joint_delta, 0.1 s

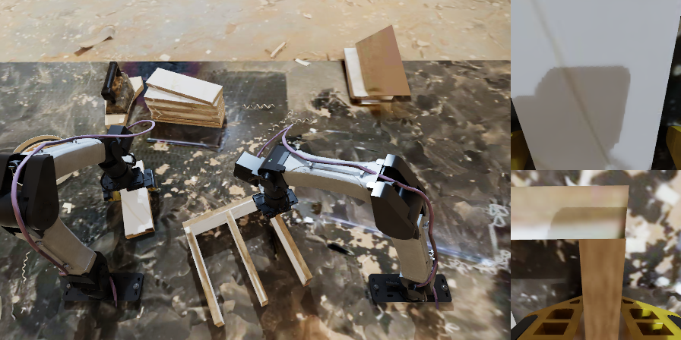R joints 61 121 97 -68 0 37, 188 -52 67, -2 -2 -100, 41 -91 1, 17. L joints -5 98 55 -46 0 -23, 277 374 20, 1 -1 -100, 31 -95 1, 93. Camera -155 -11 859, 52 1 -85, 1 -100 -1

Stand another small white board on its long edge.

R499500498508498500483 L503500486505500500501
